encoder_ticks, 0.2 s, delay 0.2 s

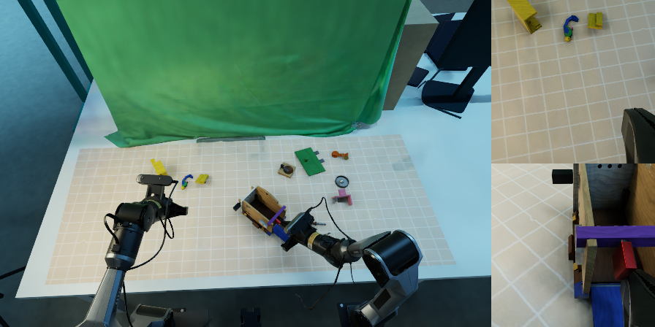R joints 28 99 -19 -21 -47 6, 287 -81 62, 61 62 -49, 71 -70 1, 0. L joints -12 61 -62 0 60 0, 276 258 252, 54 -7 -84, -14 -99 0, 0. Camera -112 33 1027, 56 0 -83, -2 -100 -2
2368,3177,1827,1809,1512,2112,0,1913,2742,1347,2051,2732,2045,0

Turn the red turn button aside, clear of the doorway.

2427,3172,1837,1882,1510,2084,0,1913,2742,1347,2051,2732,2045,0
